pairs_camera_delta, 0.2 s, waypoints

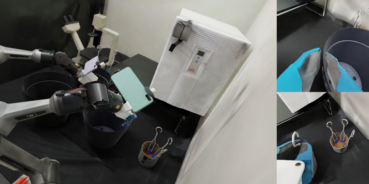R -25 87 747, 34 26 91, 54 74 -41, 5. L -144 32 974, 70 58 41, 15 44 -88, 2. Camera 775, 28 -79 -55

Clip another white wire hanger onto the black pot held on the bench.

R: position x=+4 y=+6 z=+1 rotation rx=-0.8 ry=+0.1 rz=+0.4 grip=-5 | L: position x=+1 y=+0 z=+0 rotation rx=+0.0 ry=+0.2 rz=-0.1 grip=-2
